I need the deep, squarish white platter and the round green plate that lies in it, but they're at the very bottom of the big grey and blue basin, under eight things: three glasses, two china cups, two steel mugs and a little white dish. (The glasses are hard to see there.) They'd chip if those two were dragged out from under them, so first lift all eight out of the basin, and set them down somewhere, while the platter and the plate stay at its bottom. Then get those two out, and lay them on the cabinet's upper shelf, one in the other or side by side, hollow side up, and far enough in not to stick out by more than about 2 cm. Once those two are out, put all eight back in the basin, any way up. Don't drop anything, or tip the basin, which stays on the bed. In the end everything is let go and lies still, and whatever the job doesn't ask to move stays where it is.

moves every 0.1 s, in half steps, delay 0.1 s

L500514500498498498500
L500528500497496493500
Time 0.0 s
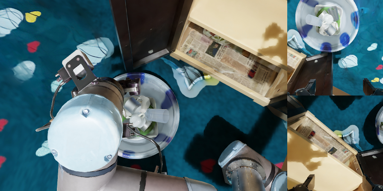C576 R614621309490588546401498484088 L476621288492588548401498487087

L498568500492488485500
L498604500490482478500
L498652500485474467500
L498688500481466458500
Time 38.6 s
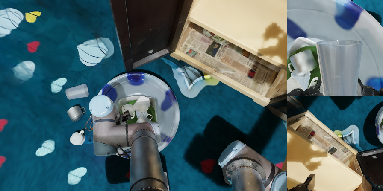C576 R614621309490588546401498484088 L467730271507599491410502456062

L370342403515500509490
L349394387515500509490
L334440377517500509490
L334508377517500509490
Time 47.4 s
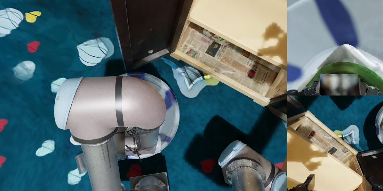C576 R614621309490588546401498484088 L502762276547588504442534426072

L499500496500500500460
L498500498498500500460
hold
L498486498
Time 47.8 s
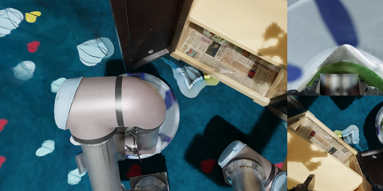C576 R614621309490588546401498484088 L502762275547588504442534426072

L500472500
L488438502
L475408504500502502490
L439376510499504504490
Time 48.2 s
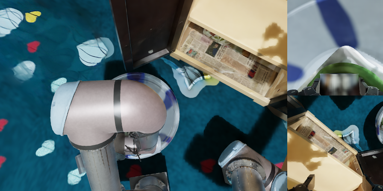C576 R614621309490588546401498484088 L501759275547588503442534426072

L406354515497504506490
L377340520497506508490
L358330523495506507490
L344328522494508509490
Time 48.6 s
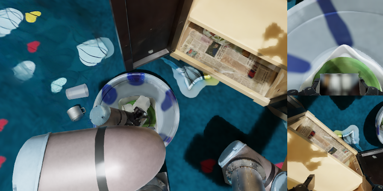C576 R614621309490588546401498484088 L491743277545589501440532426072

L334330521492508509490
L322342519492510511490
L311356517492510513490
L295388512490512512490
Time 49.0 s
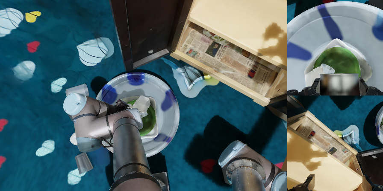C576 R614621309490588546401498484088 L472724280542591497437527428072

L284416508489512514490
L272446502487514516490
L266472495487514516490
L263486484485514516490
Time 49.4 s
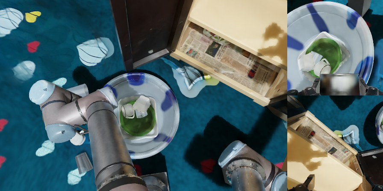C576 R614621309490588546401498484088 L446712282536593491432520430072

L263496476485516516490
L273530466485514516490
L284560459485514516490
L307604453487512514490
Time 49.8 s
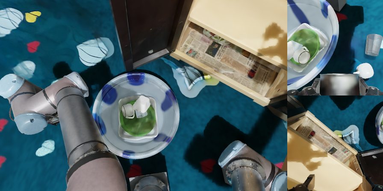C576 R614621309490588546401498484088 L418712279529594484426511433072

L328638451488512512490
L352668451490510510490
L370688452492510511490
L386694454492508509490
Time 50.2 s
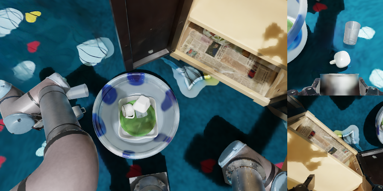C576 R614621309490588546401498484088 L397727273523595477423504437072

L398692456492508509490
L415674463495506507490
L428656468495506507490
L451628478497504506490
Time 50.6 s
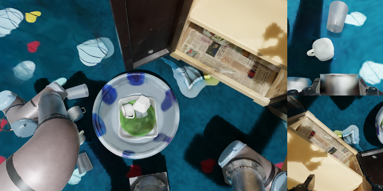C576 R614621309490588546401498484088 L384749268519595474421499439072

L468606486
L481578493
L490556496
L494536499
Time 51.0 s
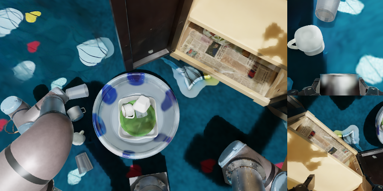C576 R614621309490588546401498484088 L380762266517595472420497440072

L496522499
L498512502
L498508502
L498506502
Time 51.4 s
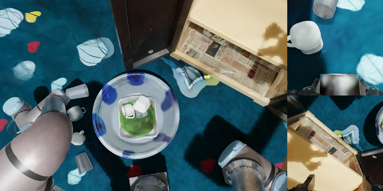C576 R614621309490588546401498484088 L379766265517595472420497440072

L498504502
hold
hold
hold
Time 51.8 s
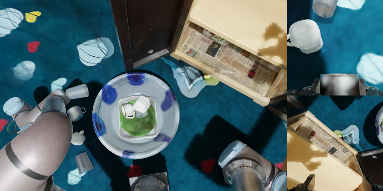C576 R614621309490588546401498484088 L379766266516595473420497440072

hold
L502498500500500500515
L502498500500500500515
L502498500500500500515
L502498500500500500515
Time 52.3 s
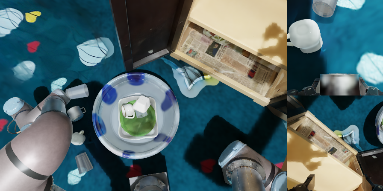C576 R614621309490588546401498484088 L379766266516595473420497440074

L502498500500500500512
hold
hold
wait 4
L497488504
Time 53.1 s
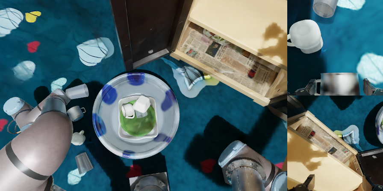C576 R614621309490588546401498484088 L379766266516595473420497440087

L495478507
L497442516500502498500
L500412526
L529376531505510497500
L559350536509518495500
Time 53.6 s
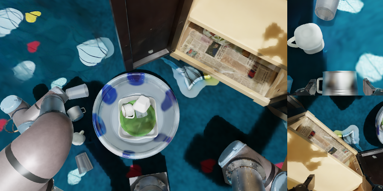C576 R614621309490588546401498484088 L379760267517595472419497441087

L589332537513524494500
L611322537513530492500
L631326540517534493500
L647332543518538491500
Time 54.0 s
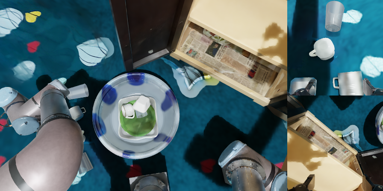C576 R614621309490588546401498484088 L388741272517595475414501448087

L666352548522546492500
L682372553524550492500
L697402558526556492500
L707426559528560493500
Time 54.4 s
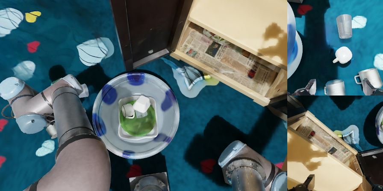C576 R614621309490588546401498484088 L407722278516597481407508465087

L715452563530562493500
L718474563530564493500
L720494566530564493500
L722510566530564493500
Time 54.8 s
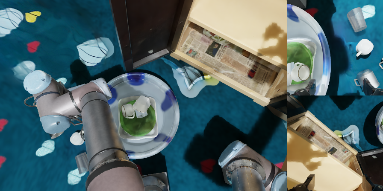C576 R614621309490588546401498484088 L433715286515598489401514491087

L720530564529562495500
L718544563527560494500
L709568560525554496500
L701588558523548498500
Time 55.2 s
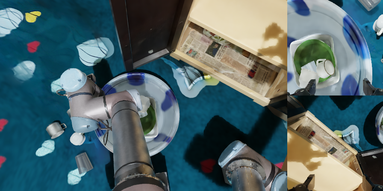C576 R614621309490588546401498484088 L459718294515599497403516518087

L680600551518540499500
L663606544514534498500
L632598535510526500500
L607590528508520499500
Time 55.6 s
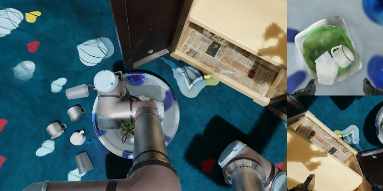C576 R614621309490588546401498484088 L482728301516599502408514537087

L572574518506514499500
L547562510504508501500
L526542504
L514528502
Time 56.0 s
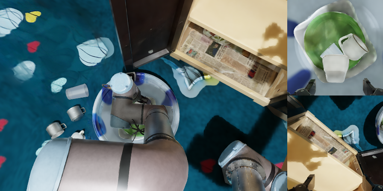C576 R614621309490588546401498484088 L492738304516599504411513543087

L506516501
L502510500
L500506500
L500504498
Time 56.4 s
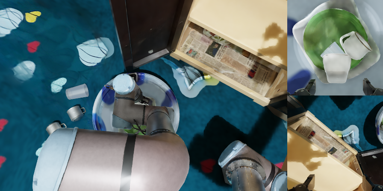C576 R614621309490588546401498484088 L493740304516599505411512544087

hold
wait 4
L502510500
L504520501
L510546504500498500500
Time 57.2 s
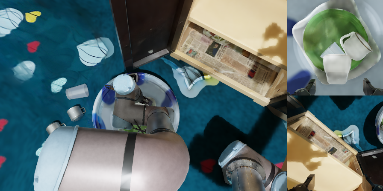C576 R614621309490588546401498484088 L493741304516599504411512544087

L513568504
L515580505
L515586505
L516586503
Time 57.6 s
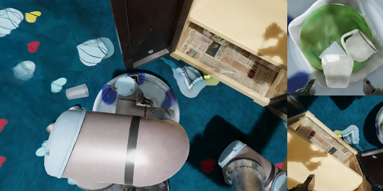C576 R614621309490588546401498484088 L495748305516599504411512543087

L513584504
L511570504
L509556506
L506536503
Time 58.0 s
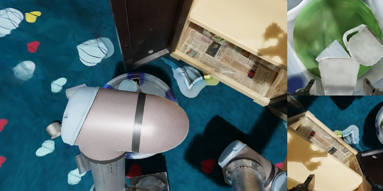C576 R614621309490588546401498484088 L496758305516599504411513543087

L504522503
L502510502500498500460
L502502502500498500460
L502498502500500500460
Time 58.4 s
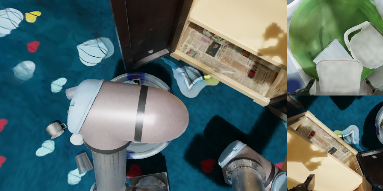C576 R614621309490588546401498484088 L497761305516599504411513543087

L499496504
L500496502500500500460
L500496502500500500460
L500496502502500500460
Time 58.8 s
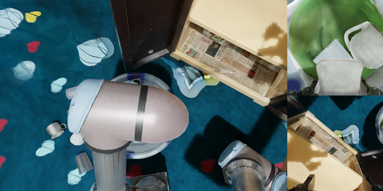C576 R614621309490588546401498484088 L497761305516599504410513543076

L499496504
L499496504
L502498502
L502498502
hold
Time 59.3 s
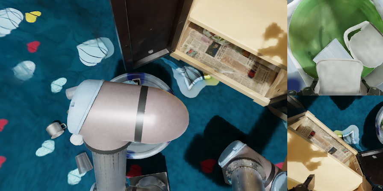C576 R614621309490588546401498484088 L497761305516599505410512543076

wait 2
L500486500
L502474502
L490436496
L481404491502498498490
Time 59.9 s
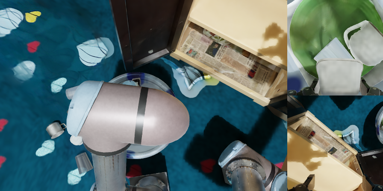C576 R614621309490588546401498484088 L497759305516599505410512543076

L450366473506496499490
L420340456512496498490
L397326440515494496490
L380318427519494497490
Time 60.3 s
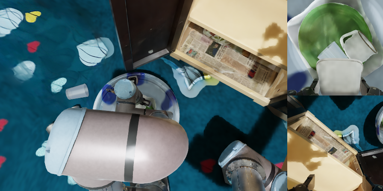C576 R614621309490588546401498484088 L492744303516598508410511542076

L364326416521492495490
L351334408523490496490
L335358397527490496490
L322380389531488495490
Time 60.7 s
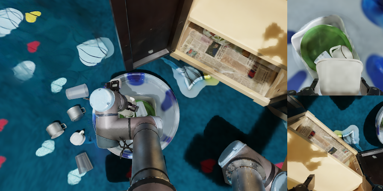C576 R614621309490588546401498484088 L476723295517597517409509540076

L311410383534488494490
L304434378536488494490
L298460375537486494490
L294480372540486493490
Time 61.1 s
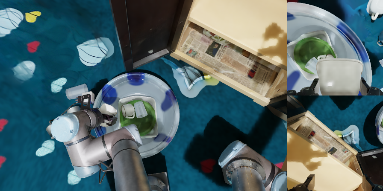C576 R614621309490588546401498484088 L454711281519593531407507537076

L292504376540486493490
L292526374540486493490
L299560379538486492490
L307588382537488494490
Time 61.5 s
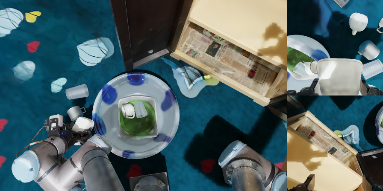C576 R614621309490588546401498484088 L429710267520586547405504532076

L324622391534488494490
L337648399531490495490
L355674409527490494490
L370692417525492494490
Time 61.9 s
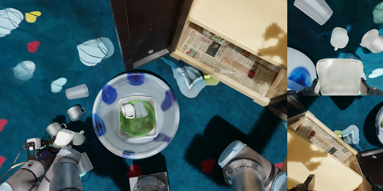C576 R614621309490588546401498484088 L407723254519578560404502528076

L383698423523492494490
L392700429521492495490
L409682440517494495490
L422666448515494496490
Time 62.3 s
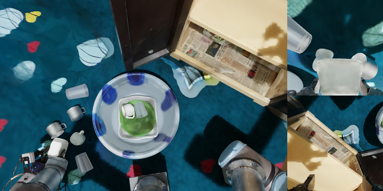C576 R614621309490588546401498484088 L391745245519571568403502525076

L446638462511496498490
L466614474507498497490
L482584485
L491562490
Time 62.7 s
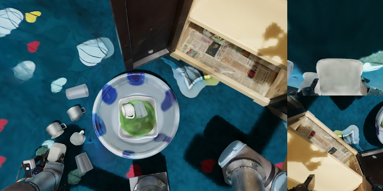C576 R614621309490588546401498484088 L384763240518568571403502523076

L497540495
L499524496
L500514498
L500508498
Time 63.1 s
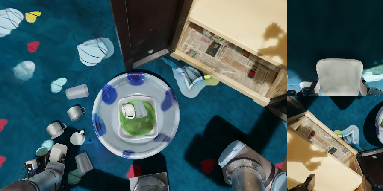C576 R614621309490588546401498484088 L383768239519567572403502524076

L500506498
L500504498
L500504498
hold
hold
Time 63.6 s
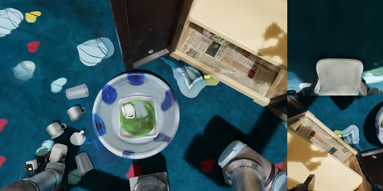C576 R614621309490588546401498484088 L383769239519567572403502523076

hold
L502500500500500500514
L502500500500500500512
L500498500500500500512
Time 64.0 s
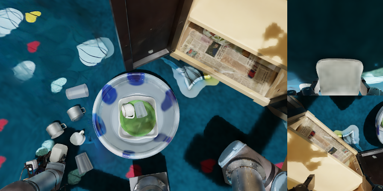C576 R614621309490588546401498484088 L383769239519567572403502523076

L500498500500500500512
L500500500500500500508
hold
hold
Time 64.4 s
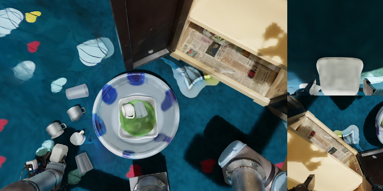C576 R614621309490588546401498484088 L383769239519567572403503523087

L497490491
L495482481
L495456467
L493434456500498502500
L512404478495496503500
L530380503491492505500
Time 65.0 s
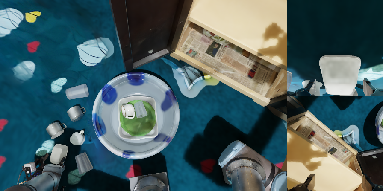C576 R614621309490588546401498484088 L383765236519567572403503523087

L553352535485490506500
L569332560483488507500
L583320575478486508500
L591314584478484508500
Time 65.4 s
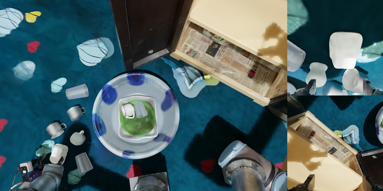C576 R614621309490588546401498484088 L388748239515571569402502519087

L606320593476482510500
L617328599474480512500
L638356605469476513500
L654382609467474515500
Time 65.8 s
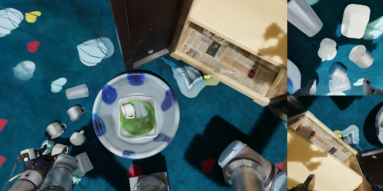C576 R614621309490588546401498484088 L400727250508579561401500513087

L672420610465470516500
L686452611462468518500
L695474604462468520500
L703486597464466520500
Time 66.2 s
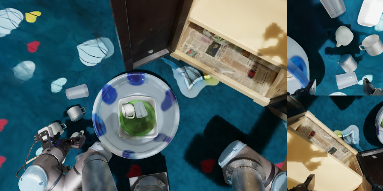C576 R614621309490588546401498484088 L421716264497588548400495502087

L708494588464466522500
L712502580466466523500
L713518571468468523500
L713534562470470523500
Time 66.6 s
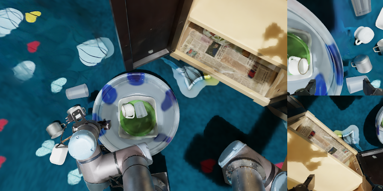C576 R614621309490588546401498484088 L446715275484594531401487489087

L710558554472474522500
L707576547474476520500
L700594542479480519500
L693606535481482517500
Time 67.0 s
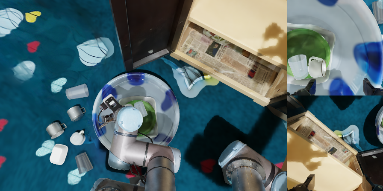C576 R614621309490588546401498484088 L471722282474595516405477480087

L676606530483484515500
L658602525485486514500
L625590519488488510500
L595578514490490509500
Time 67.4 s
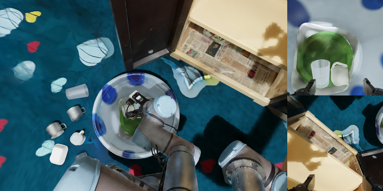C576 R614621309490588546401498484088 L493734286467594507408469475087

L559564510495494505500
L531552507
L515536505
L506524503
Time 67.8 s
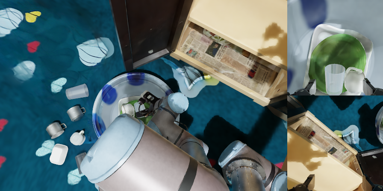C576 R614621309490588546401498484088 L501742287464593503410466473087

L504512503
L502506502
hold
hold
